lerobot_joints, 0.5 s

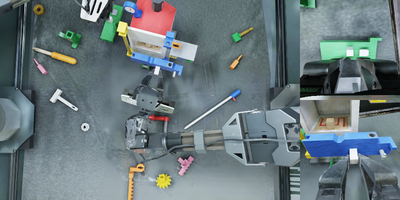R joints 8 51 -15 -64 99 130, 133 -15 75, 93 -26 -26, -27 -96 0, 13. L joints 44 26 -4 1 67 -120, 320 131 73, 0 0 -100, 96 -29 1, 21. Camera 2 -2 719, 8 1 -100, -1 -100 -1
{"right_j1.pos": 8.5, "right_j2.pos": 50.6, "right_j3.pos": -15.3, "right_j4.pos": -63.7, "right_j5.pos": 99.4, "right_j6.pos": 130.5, "right_grip.pos": 21, "left_j1.pos": 43.7, "left_j2.pos": 26.3, "left_j3.pos": -4.1, "left_j4.pos": 1.0, "left_j5.pos": 67.0, "left_j6.pos": -119.7, "left_grip.pos": 35}

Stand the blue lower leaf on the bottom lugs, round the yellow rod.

{"right_j1.pos": 7.2, "right_j2.pos": 50.7, "right_j3.pos": -14.1, "right_j4.pos": -63.9, "right_j5.pos": 97.6, "right_j6.pos": 131.2, "right_grip.pos": 0, "left_j1.pos": 43.7, "left_j2.pos": 26.3, "left_j3.pos": -4.1, "left_j4.pos": 1.0, "left_j5.pos": 67.0, "left_j6.pos": -119.7, "left_grip.pos": 36}
